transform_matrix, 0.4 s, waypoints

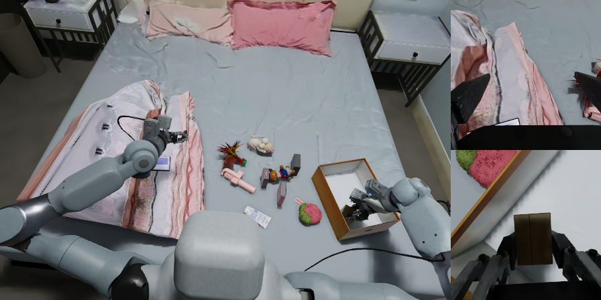R 361 -489 67, 13 24 -96, 87 -49 0, 39. L 551 226 286, 82 -8 -57, -11 -99 -1, 101. Camera -95 -9 1115, 56 3 -83, 8 -100 2
right matrix: 0.468 0.874 0.134 0.361 0.840 -0.486 0.240 -0.489 0.275 0.000 -0.961 0.067; gripper: 0.039
left matrix: 0.562 -0.109 0.820 0.551 -0.068 -0.994 -0.085 0.226 0.825 -0.008 -0.566 0.286; gripper: 0.101

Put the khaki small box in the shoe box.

right matrix: 0.465 0.875 0.134 0.362 0.841 -0.484 0.243 -0.488 0.277 0.000 -0.961 0.058; gripper: 0.000
